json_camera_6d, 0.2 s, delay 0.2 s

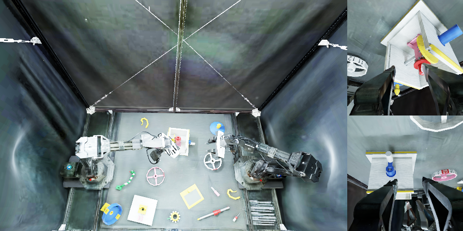R 198 189 1150, -59 30 75, -9 90 -43, 35. L 4 181 1136, 26 23 94, -63 -70 35, 39. Camera 1236, 3 -46 -89
{"right": {"position": [0.198, 0.189, 1.150], "rotation": [0.801, 0.327, 0.502, -0.094, 0.896, -0.434], "gripper": 0.035}, "left": {"position": [0.004, 0.181, 1.136], "rotation": [-0.735, 0.677, 0.034, -0.627, -0.698, 0.345], "gripper": 0.039}}

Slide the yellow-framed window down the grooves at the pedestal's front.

{"right": {"position": [0.199, 0.191, 1.153], "rotation": [0.806, 0.332, 0.491, -0.100, 0.893, -0.440], "gripper": 0.036}, "left": {"position": [0.014, 0.238, 1.104], "rotation": [-0.776, 0.626, -0.078, -0.609, -0.710, 0.353], "gripper": 0.040}}
